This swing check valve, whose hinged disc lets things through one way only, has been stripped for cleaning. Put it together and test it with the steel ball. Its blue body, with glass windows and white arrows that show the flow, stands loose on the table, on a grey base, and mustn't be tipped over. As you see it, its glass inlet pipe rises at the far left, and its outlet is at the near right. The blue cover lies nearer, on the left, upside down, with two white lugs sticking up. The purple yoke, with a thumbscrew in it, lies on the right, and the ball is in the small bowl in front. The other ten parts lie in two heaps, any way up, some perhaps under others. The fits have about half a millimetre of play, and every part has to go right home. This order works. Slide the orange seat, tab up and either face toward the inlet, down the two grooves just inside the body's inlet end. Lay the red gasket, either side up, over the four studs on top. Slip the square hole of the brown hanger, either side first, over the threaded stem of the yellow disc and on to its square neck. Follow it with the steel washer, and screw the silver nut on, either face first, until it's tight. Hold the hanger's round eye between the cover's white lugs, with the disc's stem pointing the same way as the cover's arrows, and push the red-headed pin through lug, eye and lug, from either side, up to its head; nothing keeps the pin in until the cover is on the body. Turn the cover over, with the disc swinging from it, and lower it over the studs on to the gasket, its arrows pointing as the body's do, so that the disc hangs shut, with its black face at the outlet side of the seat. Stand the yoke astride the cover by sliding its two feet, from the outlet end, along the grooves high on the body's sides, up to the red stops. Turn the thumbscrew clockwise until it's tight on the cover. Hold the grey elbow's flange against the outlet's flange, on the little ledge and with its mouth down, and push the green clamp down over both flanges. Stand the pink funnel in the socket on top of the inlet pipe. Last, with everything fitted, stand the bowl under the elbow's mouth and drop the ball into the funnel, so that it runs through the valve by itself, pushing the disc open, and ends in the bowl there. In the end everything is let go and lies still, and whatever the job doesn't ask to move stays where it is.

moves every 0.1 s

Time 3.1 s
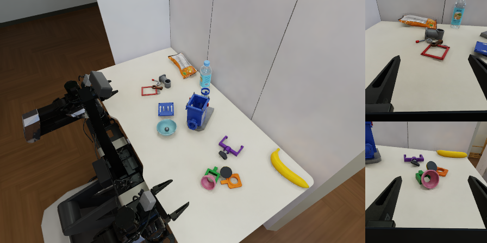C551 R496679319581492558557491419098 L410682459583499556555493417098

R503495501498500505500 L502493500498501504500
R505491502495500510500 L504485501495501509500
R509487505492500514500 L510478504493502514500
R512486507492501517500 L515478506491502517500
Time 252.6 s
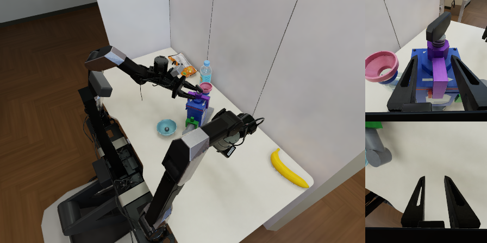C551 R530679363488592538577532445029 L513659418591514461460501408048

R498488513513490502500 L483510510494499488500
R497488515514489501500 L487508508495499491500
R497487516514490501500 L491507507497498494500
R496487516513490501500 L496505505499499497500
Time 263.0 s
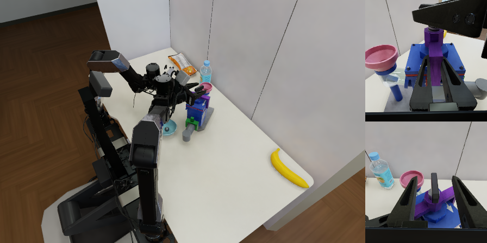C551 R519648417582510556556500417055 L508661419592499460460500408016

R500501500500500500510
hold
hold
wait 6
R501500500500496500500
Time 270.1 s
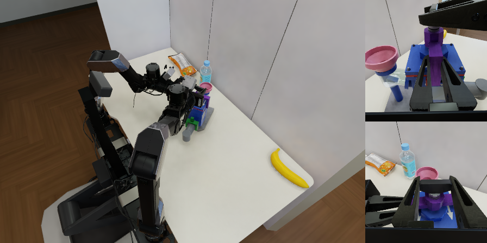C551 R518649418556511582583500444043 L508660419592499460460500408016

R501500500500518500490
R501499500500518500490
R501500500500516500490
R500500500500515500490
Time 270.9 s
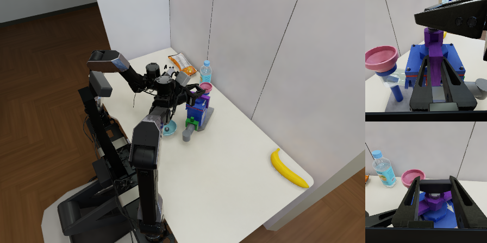C551 R518649417580511559559500419043 L508660419592499460460500408016

hold
hold
R501500501501501500519
R501500501501501500519
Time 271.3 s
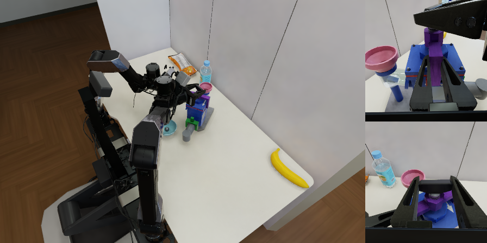C551 R519649417581510558559500419052 L508660419592499460460501408016

R500500501500500500515
hold
R500497499
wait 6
R501499500500496500500
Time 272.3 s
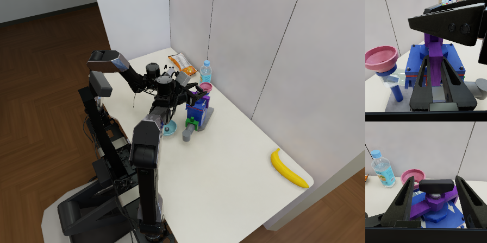C551 R518649418580511559560500420061 L508660419592499460460501408016

R502499500501492500500
R503499498501488500500
R502501498500485500500
R502501497499484500500
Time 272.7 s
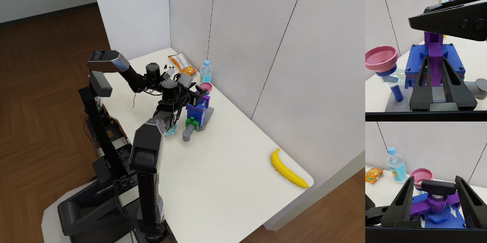C551 R518649419566510575575500434061 L508660419592499460460501408016

R502501497500483500500
R502500497500483500500
R503501497500484499500
R503501497500484499500
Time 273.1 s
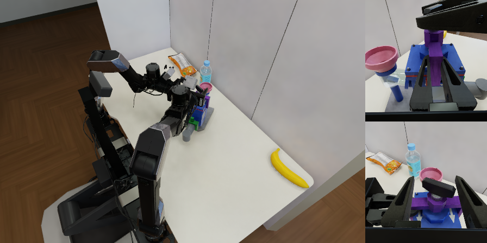C551 R517649419543510589590500456061 L508660419592499460460501408016

R503502497499484500500
R503502498499484500500
R503501499500484500500
R503502499500483500500
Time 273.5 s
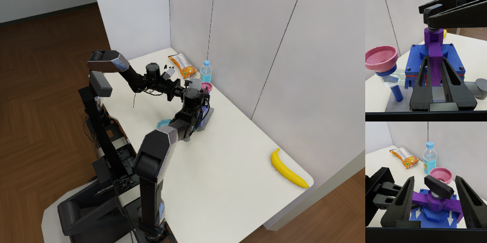C551 R516648418522510597598500478061 L508660419592499460460500408016

R503502499500483500500
R504504500499484501500
R504503500499484500500
R503502500499483500500
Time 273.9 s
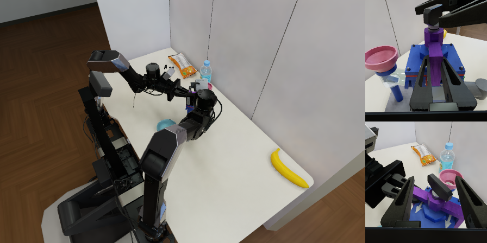C551 R514648418492510599600499508061 L508660419592499460460500408016

R504502500500483500500
R504502501500484500500
R504503501499484501500
R503502500500483501500
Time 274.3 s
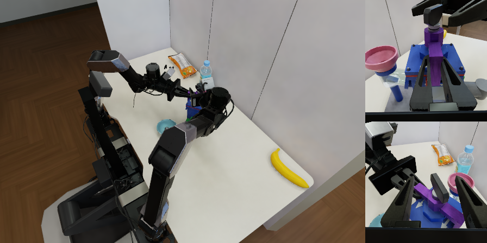C551 R513648418466510594594500534061 L508660419592499460460500408016

R503502500500483500500
R504503501499485500500
R504502501500487500500
R503501501500490500500
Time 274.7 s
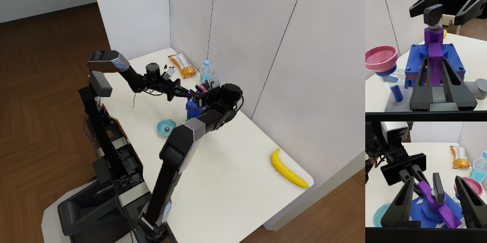C551 R513649417448510585585499552061 L508660419592499460460500408016

R503502501499492501500
R502501501500496501500
R503502501
R502502500
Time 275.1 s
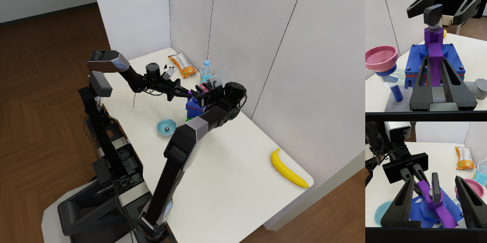C551 R514649418442510581581499558061 L508660419592499460460500408016

R501502500
hold
hold
hold
R501501500500500500460
